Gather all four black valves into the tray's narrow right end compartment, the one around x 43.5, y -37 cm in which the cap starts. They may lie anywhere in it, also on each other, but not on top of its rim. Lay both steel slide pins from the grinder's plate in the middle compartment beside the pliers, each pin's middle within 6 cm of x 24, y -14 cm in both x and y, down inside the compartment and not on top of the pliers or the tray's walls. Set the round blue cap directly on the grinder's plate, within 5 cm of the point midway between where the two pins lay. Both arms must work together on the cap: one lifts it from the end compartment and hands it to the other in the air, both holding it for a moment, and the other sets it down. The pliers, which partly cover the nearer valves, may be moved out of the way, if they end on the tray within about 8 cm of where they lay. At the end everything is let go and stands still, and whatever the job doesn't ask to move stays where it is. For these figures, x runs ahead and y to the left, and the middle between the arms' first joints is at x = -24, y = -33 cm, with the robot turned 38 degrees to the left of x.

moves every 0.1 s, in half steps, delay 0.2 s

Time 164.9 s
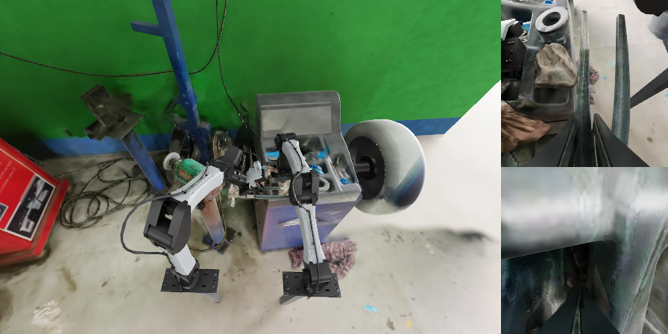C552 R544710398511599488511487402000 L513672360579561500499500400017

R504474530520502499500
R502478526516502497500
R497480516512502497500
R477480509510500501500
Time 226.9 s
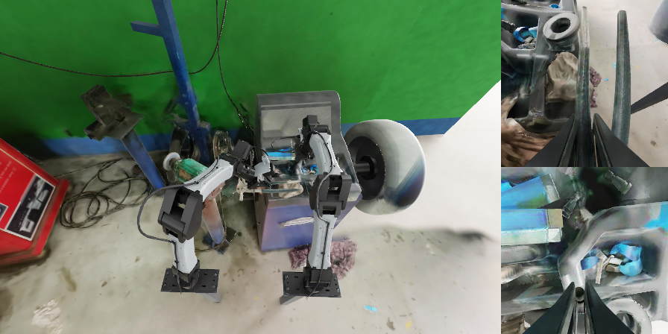C552 R564679407508594533600491503010 L522674369579561499498500400017

R587520509493494488500 L559500557
R558530505490494493500 L542500538
R558534505490494493500 L540500536
R566536506492494492500 L546498539
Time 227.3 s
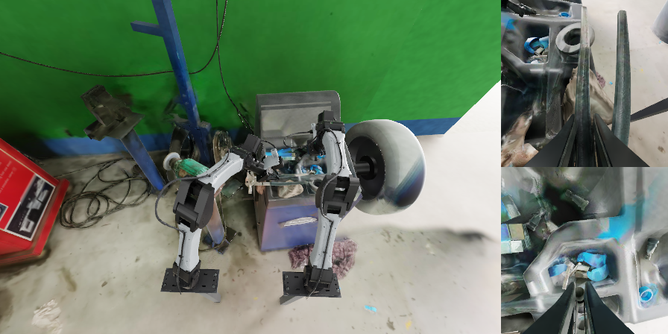C552 R578674409512592537599487502010 L531674377580560499498501400017

R579536509493494490500 L557498549502498500490
R566538504492496492500 L544502537
R566542506494496492500 L542508534
R569544510494494492500 L544508537
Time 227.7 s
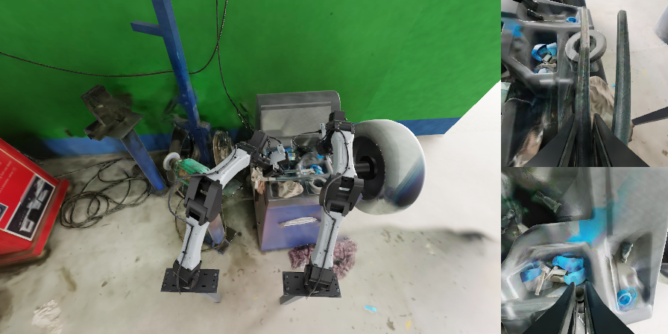C552 R587674410515592538599483502010 L537674383580560499498501400017

R573544514496494492500 L551506543
R581554513494494494500 L552514539500498500490
R581562513494494494500 L552522537
R559560511494494496500 L542520528
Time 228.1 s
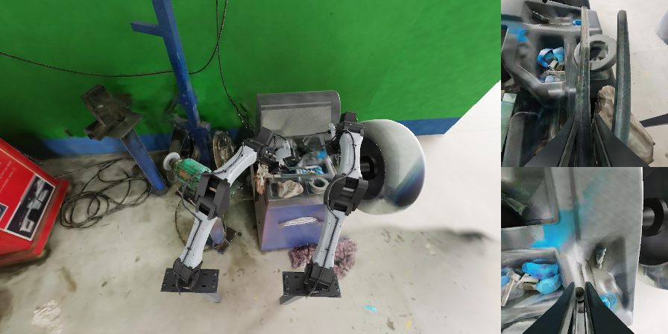C552 R601676411519590539598479501010 L544676389580560498498500400017

R545570509492494498500 L535528522
R539576514494494498500 L533534518
R533582512494494500500 L531536516
R524592503490494503500 L529542512
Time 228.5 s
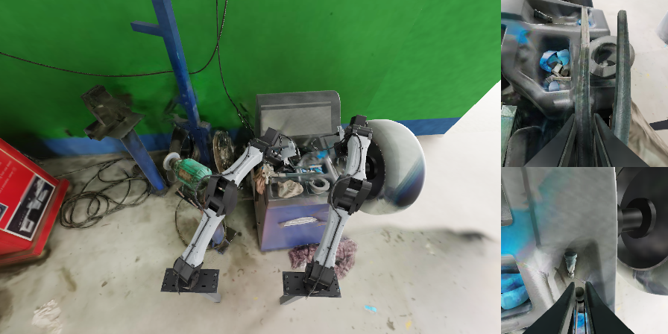C552 R612680413522589541597476500010 L550681393580560497498499400017

R510596493484494505500 L525538509504498504490
R498590494482494505500 L518534507504498506490
R492578498486496505500 L514528507504498504490
R492580502486496505500 L514530507504498504490
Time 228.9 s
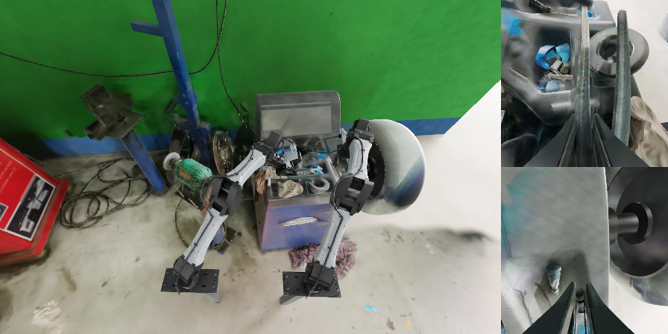C552 R617685416523587543597474500010 L553687394580560497498498400017

R490578499484496507500 L512538505
R490572495484496507500 L508546504500498506490
R492560494486498505514 L506548500498498506490
R492546496490498503510 L502548498496498508490
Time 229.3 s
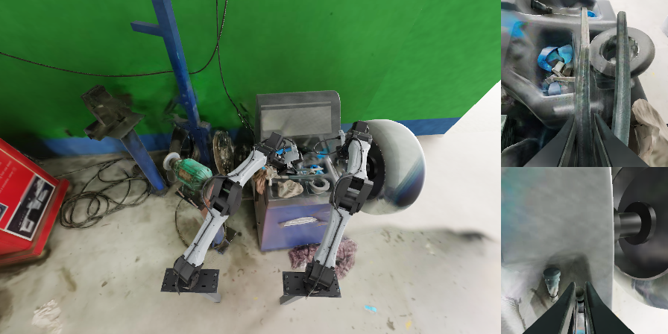C552 R617689416523588542597474501010 L555688395580560499498501400017

R492542496490498503505 L500548498496498508490
R492544494490498503500 L500544496496498508490
R494542494490498503500 L500544496496498508490
R494538494490498503500 L500544496496498508490
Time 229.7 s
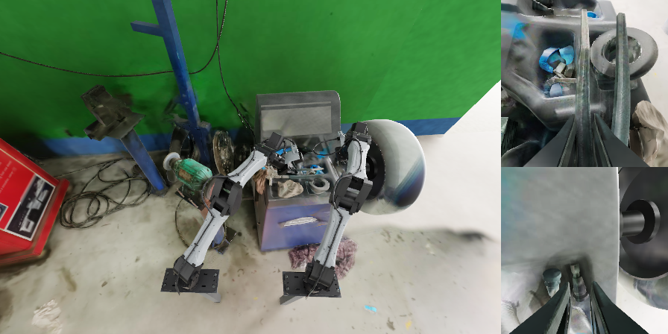C552 R617690416522588542597475501020 L555688395580560500498502400017

R494502492494498502500 L500538496494498506514
R494464492 L498530496494500506511
R496428498508498496500 L498524498496500504508
R501406510519498491500 L498524500
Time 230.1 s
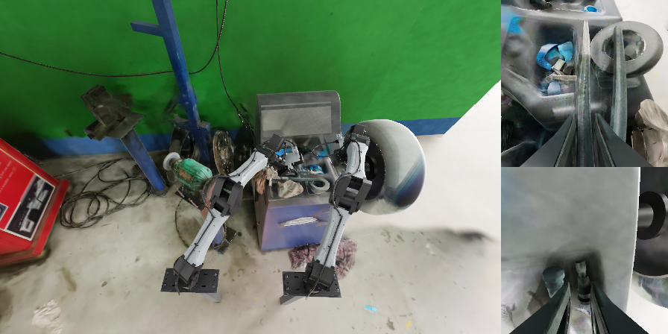C552 R616694414520591536597477503020 L556690395579561500498502400024

R475412514522510503500 L492502500
R449408515523522515500 L486478501
R427406522528532524505 L482458503
R416404533532536530505 L483436509
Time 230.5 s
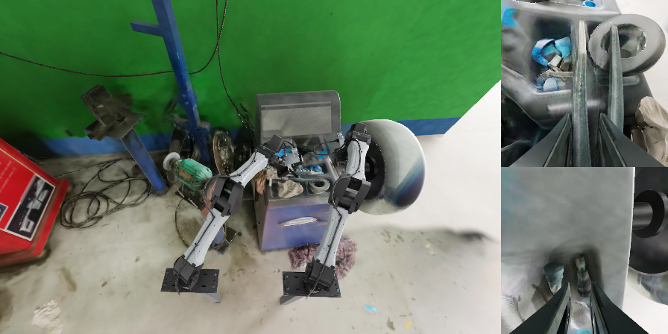C552 R616693415520591537597477503020 L555692395579562499498500400028

R420406533532536528506 L464430502502490496500
R432404528530536526500 L444432495498482492500
R429408526530532528500 L419430485492474494500
R443414521525522521500 L432422494494476494500
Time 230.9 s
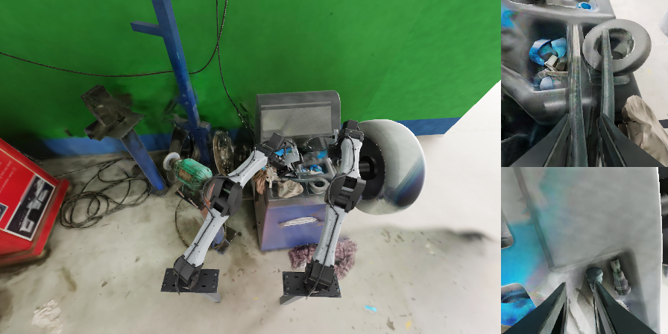C552 R606690418515591538598491485026 L553690392577563497499497400028

R447422519523522521500 L434416494496474492508
R447426517521526521500 L431426484494472492508
R439426520519528523500 L416432475488468495500
R427428522520528525500 L410428477488466495500
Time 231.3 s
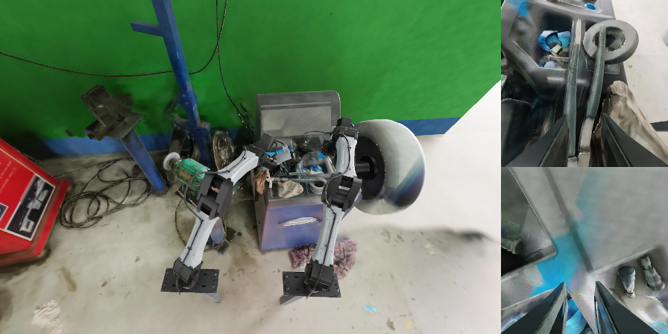C552 R598688421510591541596502473027 L543685389578562502510491401033

R426432529522528525500 L408430477488464495500
R427450526518530527500 L410436475490462495500
R427458524516532527500 L412444471488462495500
R425462525514532527500 L412452469488462495500
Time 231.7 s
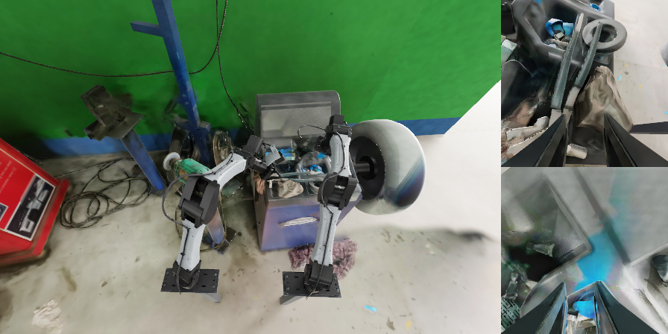C552 R589685423506590544592512463027 L532680384578562507522483404035

R425468523514532527500 L412456471488462495500
R423472523512532527500 L410460469488462497500
R421478519510532527500 L410462467488462497500
R423470521512532527500 L412464467490462497500
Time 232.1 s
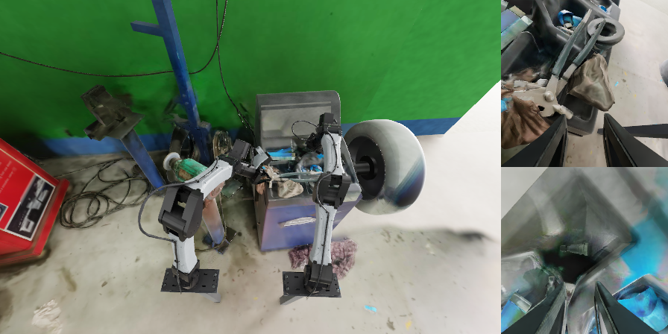C552 R577686428501588547583526451027 L518675377578561515539473412035

R445472511509524521500 L412466465490462497500
R470464504507516514500 L412470465490462497500
R490458501508510508500 L412474463488464497500
R498452502510508503500 L412478461486464499500
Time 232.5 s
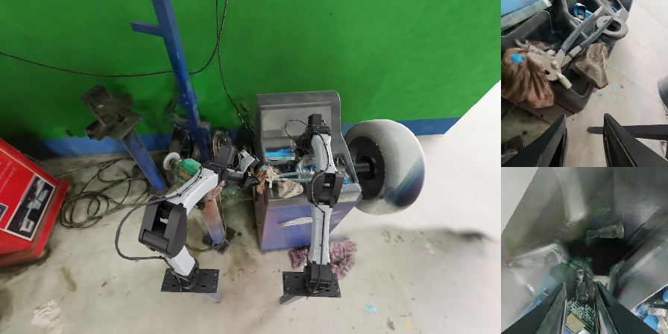C552 R567688431498587548574534442027 L506673371576561522550466421035

R498452502510504503500 L411482459486464499500
R498454500508504502500 L413482459488464499500
R498454500508502502500 L413484459488464497500
R498456502510502501500 L412486461488462497500
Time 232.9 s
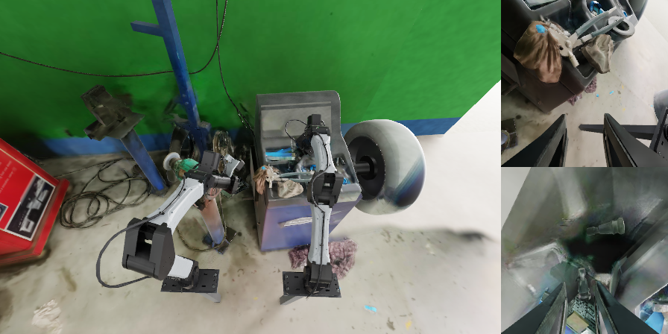C552 R566688431497588548571536439027 L492670363572562530563458435035

R498456504510500499500 L418488463488466499500
R498466502508500500500 L418492463486466497500
R498492500 L418494463486466497500
R498510500 L426496466488468497500
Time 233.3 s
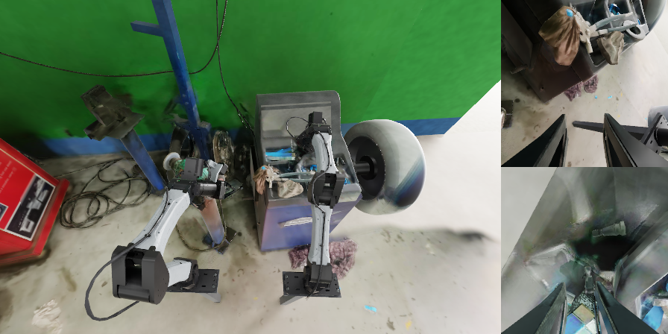C552 R566683431497586552570538440027 L478669357567565537573452452035

R498516500 L428496468488470497500
R498516498 L424500466488468495500
R498516498 L434502472490472497500
R498514498 L432504476490472497500
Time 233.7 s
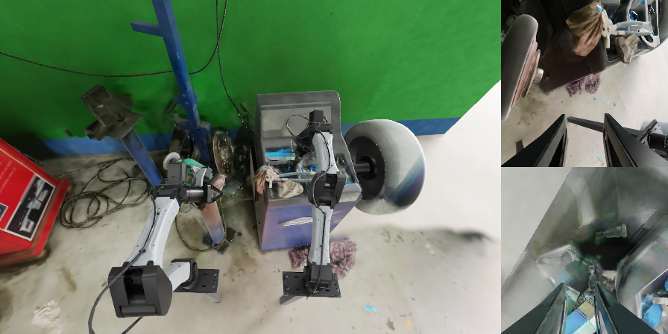C552 R566681431497585553570539441027 L465669351561568542579447471035

R498508500 L428508476488470497500
R498506500 L439506482492476498500
R498506500 L439512486492476500500
R498506500 L431518486488472499500
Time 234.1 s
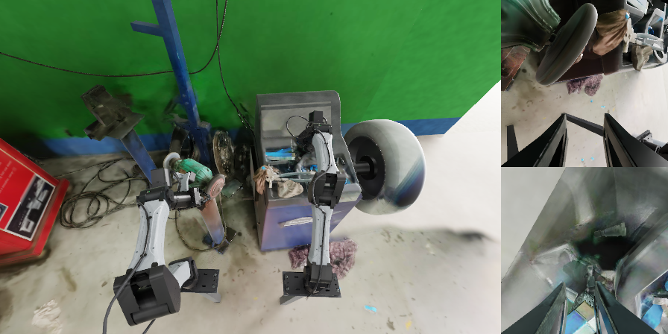C552 R566682431497585552570539440027 L453671348555570545581442492035

L443518489490476501500
L442526495488476501500
L436534500484472501500
L444532499486474501500
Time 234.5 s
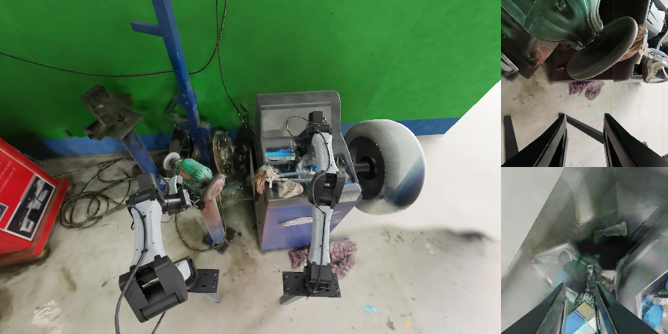C552 R566682431497585552570539440027 L443673347549572548580440508035

L442538503484472501500
L434542508482466501500
L446540505482470499500
L450546507480468499500
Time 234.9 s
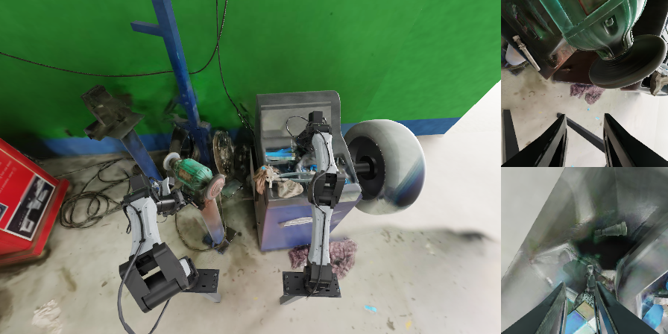C552 R566682431497585552570539440027 L435678348544575550577440522035

L447552513478464499500
L445568521474460498500
L449576525472458496500
L465554510478468497500
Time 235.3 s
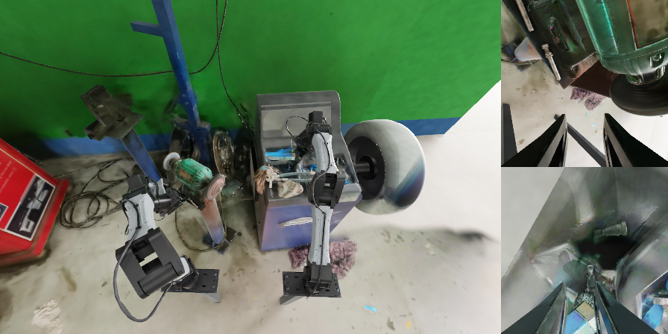C552 R566682431497585552570539440027 L427685353538578550572441537035

L475552512480470499494
L479550519484472501494
L483554521482474499500
L491550513482476499500
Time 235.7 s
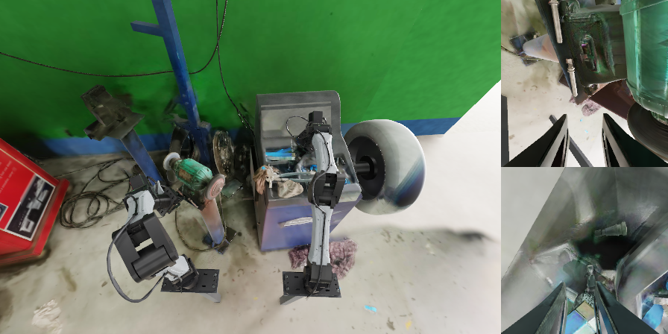C552 R566682431497585552570539440027 L421694357532581548564444552031

L491540511486480501500
L492534508488484501500
L494530504488486501500
L494526504490488503500
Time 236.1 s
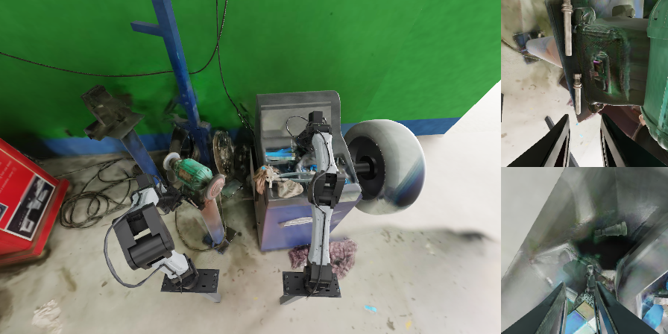C552 R566682431497585552570539440027 L420701362530583547558446560030

L492520504492490504500
L492520502492490504500
L492518502492490504500
L492518504494490504500
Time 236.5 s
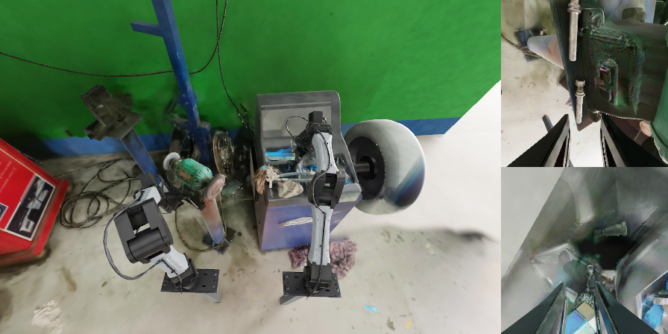C552 R566682431497585552570539440027 L421704363529584545555447564030

L492514502494492504500
L492510496494494504500
L492506494496496504500
L492502496496496506500
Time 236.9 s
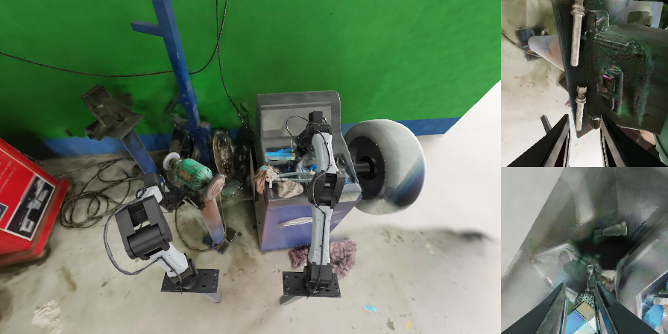C552 R566682431497585552570539440027 L421707365528585544553448567030

L492502496496496506500
L492502496496496506500
L492502496
L494500496
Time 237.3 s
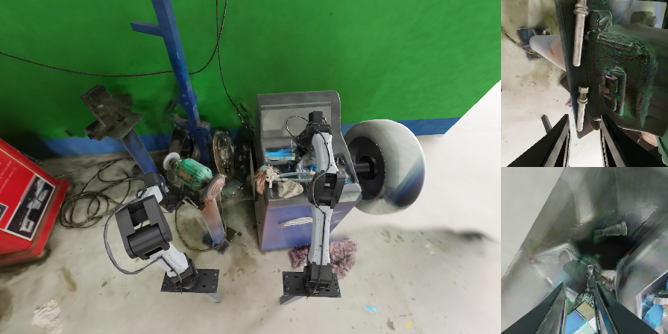C552 R566682431497585552570539440027 L420707365527586544553449568030

hold
hold
hold
hold
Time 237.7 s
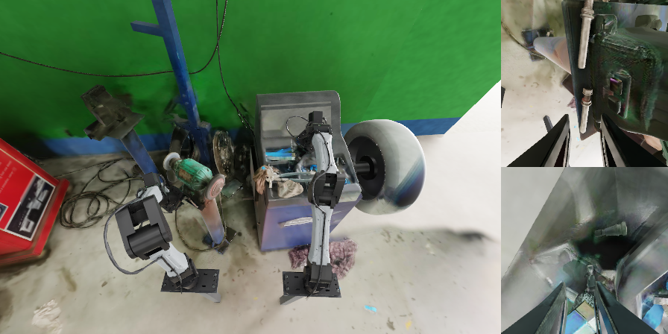C552 R566682431497585552570539440027 L419707364525587543553451569030

R498516504498500502495 L510504497500504500494
R496532508496500506495 L520512497498508502494
R495544510494500506494 L526518496496510502495
R495548510492500508500 L524518497498510504500
